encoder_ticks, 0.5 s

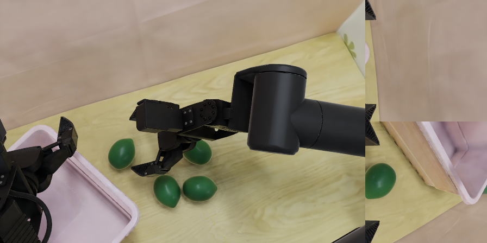R joints -35 -34 56 -116 -28 54 17, 423 64 92, 28 66 -70, 95 -31 8, 99. L joints -1 19 7 -141 53 80 27, 480 213 208, 82 -14 -56, -16 -99 2, 108. Camera 164 54 825, 33 -13 -93, -38 -93 0
1653,1665,2686,729,1727,2662,2240,99,2033,2269,2131,442,2646,2963,2357,108

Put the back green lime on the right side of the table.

1657,1747,2750,893,1791,2559,2247,99,2033,2269,2131,442,2646,2963,2357,108
